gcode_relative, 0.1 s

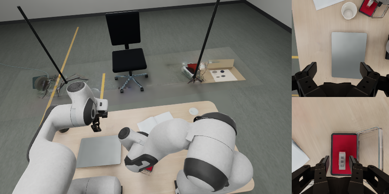R 204 20 85, -8 -25 -96, -91 41 -3, 41. L 339 250 330, 5 -2 -100, -100 -2 -5, 85. Camera -103 5 1082, 63 -3 -78, -8 -100 -2

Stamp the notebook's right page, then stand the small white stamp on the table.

T1 G91 G1 X-0.6 Y-0.3 Z-3.7 A0.0 B0.0 C0.0 S41.1
